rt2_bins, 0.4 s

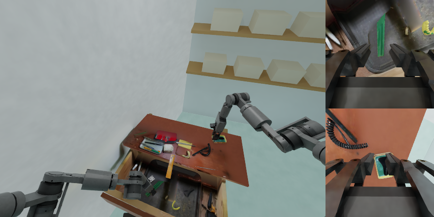R 682 -362 242, 2 0 -100, 97 -23 2, 26. L 400 87 91, 14 -11 -98, -75 -66 -3, 45. Base. Camera 108 1 1084, 71 0 -70, -1 -100 -1

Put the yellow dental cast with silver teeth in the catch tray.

0 109 193 124 131 126 70 165 128 128 128 128 128 128 96 128 128 128
